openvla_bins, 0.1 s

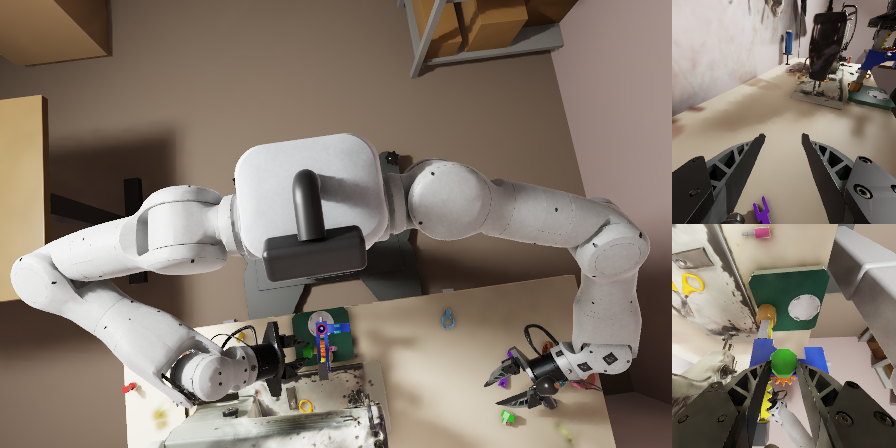R -67 288 877, 67 7 74, -7 -98 16, 30. L 373 401 907, -73 56 38, -56 -82 13, 51. Camera 1047, 0 -16 -99

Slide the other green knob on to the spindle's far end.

128 128 128 128 128 128 0 144 133 134 129 128 107 160
